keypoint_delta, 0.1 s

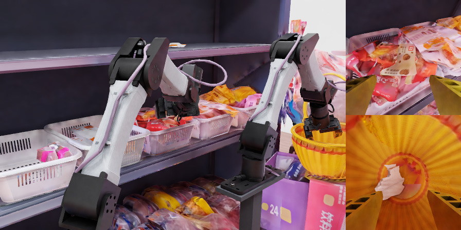R 569 398 1224, 37 81 45, 92 -27 -28, 69. L 2 268 1118, -25 40 88, 96 -3 28, 84. Camera 412, 0 25 97, 100 0 0

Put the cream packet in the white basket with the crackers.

R513486503518493512521479498 L498507496502514495494505493
